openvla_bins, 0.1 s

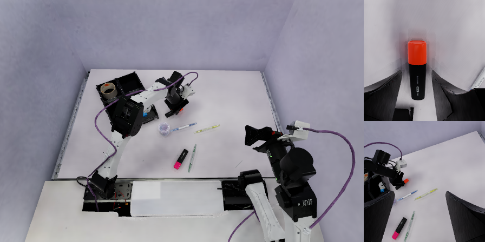R 268 29 692, -7 -81 58, 92 18 36, 82. L -39 -64 1103, 29 29 91, 55 73 -41, 47. Camera 942, 2 -51 -86

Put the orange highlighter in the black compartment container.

128 128 128 128 128 128 255 128 127 128 129 128 128 132
